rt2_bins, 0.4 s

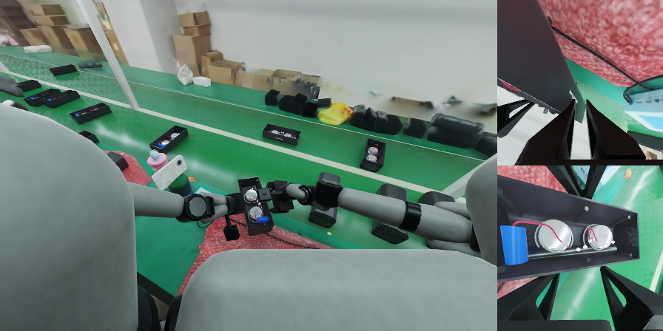R 420 -20 86, 24 51 -83, 92 16 36, 67. L 406 95 85, 52 -32 -79, 3 93 -36, 17. Base. Camera 64 61 639, 70 -1 -71, 0 -100 1

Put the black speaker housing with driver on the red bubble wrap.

0 128 128 128 128 128 128 66 128 128 128 128 128 128 204 113 131 121
